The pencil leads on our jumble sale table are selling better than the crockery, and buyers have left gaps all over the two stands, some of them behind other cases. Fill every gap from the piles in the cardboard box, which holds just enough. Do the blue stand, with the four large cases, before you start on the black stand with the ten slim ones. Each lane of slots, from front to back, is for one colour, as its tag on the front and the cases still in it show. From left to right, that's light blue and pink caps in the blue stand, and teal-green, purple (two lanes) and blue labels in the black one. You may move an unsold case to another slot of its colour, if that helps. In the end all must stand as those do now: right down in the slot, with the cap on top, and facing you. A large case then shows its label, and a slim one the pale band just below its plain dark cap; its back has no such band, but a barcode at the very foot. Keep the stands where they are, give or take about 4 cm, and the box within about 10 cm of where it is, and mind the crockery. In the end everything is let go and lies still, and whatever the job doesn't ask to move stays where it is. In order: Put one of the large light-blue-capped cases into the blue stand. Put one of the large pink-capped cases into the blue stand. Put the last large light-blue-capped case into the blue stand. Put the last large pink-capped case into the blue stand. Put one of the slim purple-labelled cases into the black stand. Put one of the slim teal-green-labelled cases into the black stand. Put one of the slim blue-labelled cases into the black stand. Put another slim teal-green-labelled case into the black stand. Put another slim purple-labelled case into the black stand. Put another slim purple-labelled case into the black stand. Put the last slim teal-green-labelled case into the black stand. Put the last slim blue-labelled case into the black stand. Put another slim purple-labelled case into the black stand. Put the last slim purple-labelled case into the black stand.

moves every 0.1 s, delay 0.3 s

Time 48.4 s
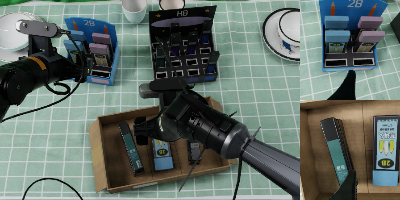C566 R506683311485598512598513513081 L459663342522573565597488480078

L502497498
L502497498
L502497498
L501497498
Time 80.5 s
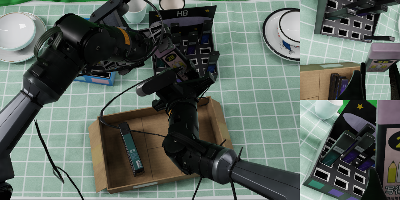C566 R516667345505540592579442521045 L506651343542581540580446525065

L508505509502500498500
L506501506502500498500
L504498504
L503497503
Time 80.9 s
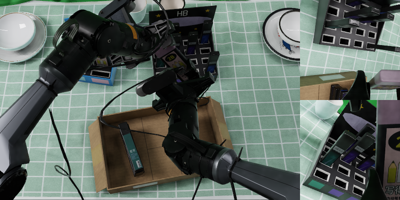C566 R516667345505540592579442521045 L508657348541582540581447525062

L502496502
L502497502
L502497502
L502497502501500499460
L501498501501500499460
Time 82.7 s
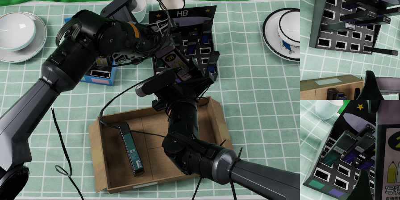C566 R516667345505540592579442521061 L509657350542581541580445525045

R500498493
R499496487
R510491482497504500500 L496501501502501501490
R521487478493508500500 L492502502503501503490
R535489487488512500500 L481504504506502507490
R542491496485514501500 L471502506510502511490
R533495501487510501500 L473499506510502510490
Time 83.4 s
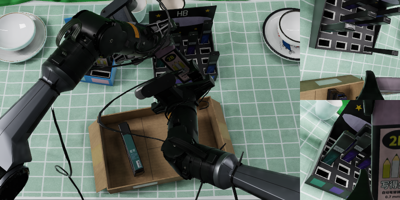C566 R517665342507540591580443519061 L509658350542581541580446524045

R533498501485509502500 L467499506512503513490
R533501500482508504500 L461500506513504515490
R525501499486506504500 L469499504511503512490
R522502497485504506500 L466499505512504514490
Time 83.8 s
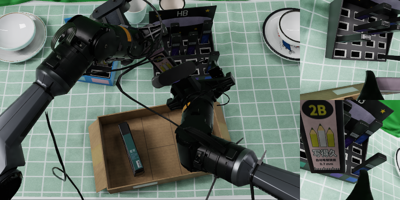C566 R528662340518552583583446516061 L502660351536581546585452519045

R521503495483503509500 L462500504513505516490
R519503495481500513505 L456501502514507519490
R514503495481498517505 L454500502514507521490
R506502497484495520505 L455500501514508521490
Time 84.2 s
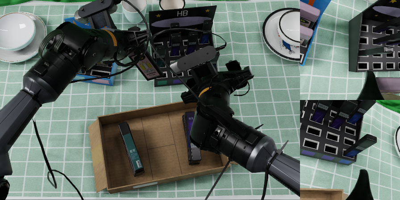C566 R537663341522567571586453517061 L491662352527580553592462511045

R499500501487493522500 L457500500513509521490
R495496507492492525506 L462500507512509520490
R494493512496493526505 L468501514511509519490
R496491518501496526507 L480510517508506513490
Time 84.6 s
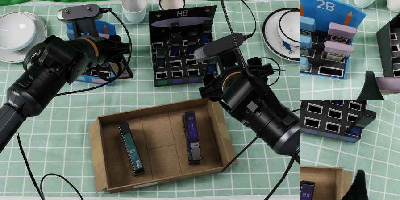C566 R544665339511584553593472524067 L477665352515577562598482499045

R499489521505498523505 L490518515505503508490
R500489521506500519500 L497522512502501504490
R504492520507501515505 L499520507
R506496518506503512505 L499515503
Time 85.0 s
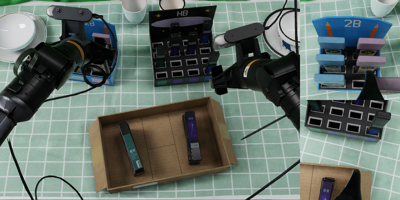C566 R545665342486588545596500529076 L467667356507573568599500490045

R507498517506503510500 L499510501
R506499515505503508500 L498508501
R506500513504503507500 L498507501
R504501511503503505500 L499506501
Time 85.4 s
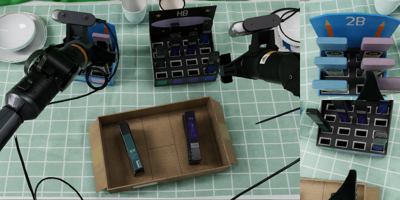C566 R546663347473582550595514528081 L467673358506572569599502489045

R505501510503503504500 L499504500
R506502511503503504500 L498503500
R507502511503503504500 L498503500
R506502509503503503500 L498502500
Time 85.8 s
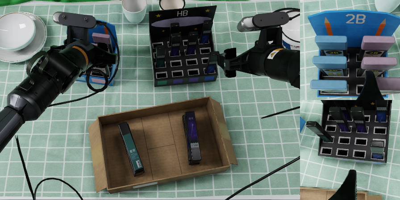C566 R548662349469579552595520526081 L467675358506572569599502489045

R504502507503502502500 L498502500
R502501506 L499502500
R502501505
R502501505
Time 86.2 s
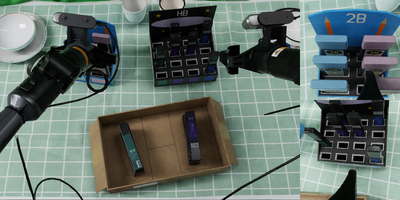C566 R549663351468578554594523524081 L467675358506572569599502489045

R502501505
R502500504
R501501503
hold
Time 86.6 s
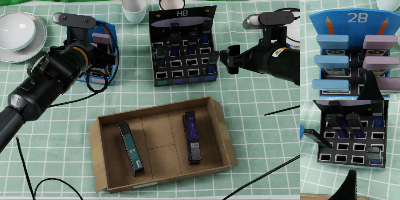C566 R549663352468577555594523524081 L467676358506572569599503489045

hold
hold
hold
hold
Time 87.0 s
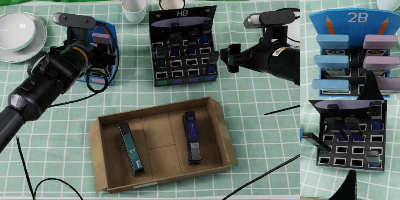C566 R550663353468576556594523523081 L467676358506572569599503489045

L499502501
L499503501
L500506501
L500507501
L499506501
L499506501
L499507501
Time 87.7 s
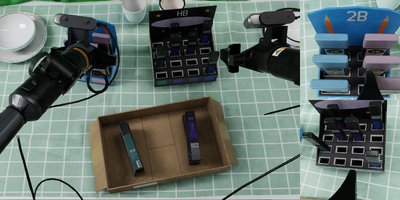C566 R550663353468576556594523523081 L467677358506572569599503489045

L500506501
L500507500
L500508500
L500508500
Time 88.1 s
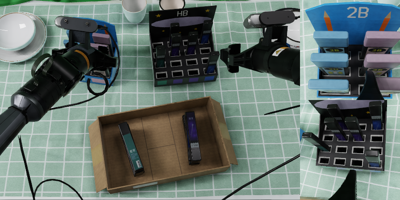C566 R550663353468576556594523523081 L467679358506572569599503489045

L500509500
L500509500
L500507500
L500508500
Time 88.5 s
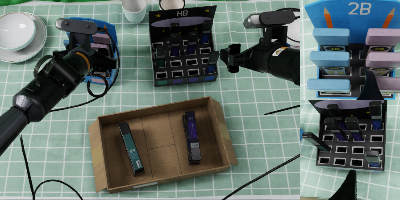C566 R550663353468576556594523523081 L466681359506572569599503489045

L500508499
L500507500
L499507500
L499508500
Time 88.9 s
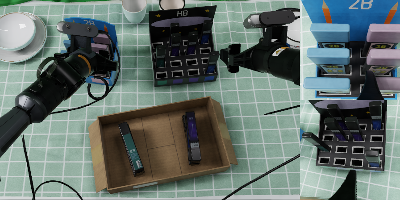C566 R550663353468576556594523523081 L466684359505572569599503489045

L500507500
L500505500
hold
hold
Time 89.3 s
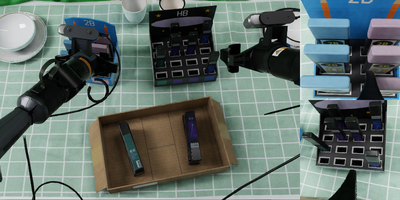C566 R550663353468576556594523523081 L466686359506572569599503489045

hold
R498500499499501499494 L499500499500500500514
R496501497499501498494 L500500499500500500510
R491500496500503496486 L500494497500500500509
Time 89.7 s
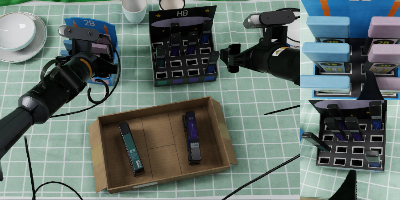C566 R550663353468576556594523523081 L466687359506572569599503489045

R487498495501504493489 L499488495
R489496496502504494494 L499475488499499499500
R492494497503503496500 L499464482498498497500
R495492499504501497500 L501463482497498497500
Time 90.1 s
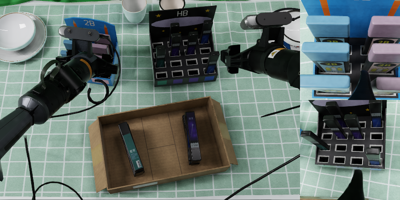C566 R548664352471578556595521521068 L466687359506572569599503489055

R497492499504501499500 L509466477495498495500
R498492499503500499500 L516470472492498493500
R499493499 L521471467491498491500
R499493499 L528477468491499491500
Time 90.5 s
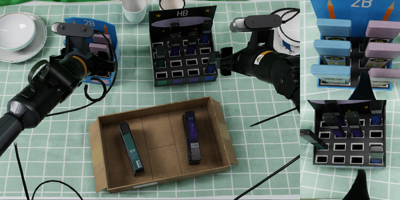C566 R546665351477579557597516518065 L466678354506573568600500492055

R499493499 L534483470491500492500
R499494499 L538487471491500492500
R499496499 L528491479493499494500
R499498500 L529496480493499495500
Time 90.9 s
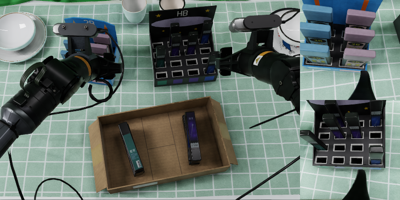C566 R546664351477579557597515518065 L473670346511578562599491494055

L532499479493500496500
L539501475492500496500
L528500481493500497500
L528501480494499497505
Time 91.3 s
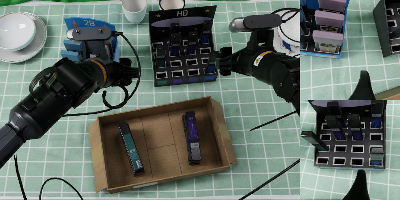C566 R545663351477578558597515519065 L484667339516581557599485495055

L531502478494499497505
L538503474493499497500
L526502481495499499500
L525503481496499499500
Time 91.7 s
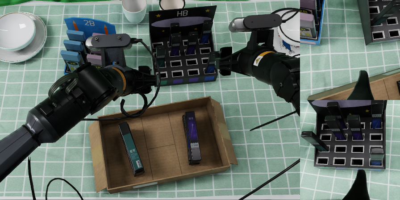C566 R545663351477578559597515518065 L494668333519583552598481496058

L527503478496499499500
L533504474495499499500
L524503480496499500500
L523504479497499500500
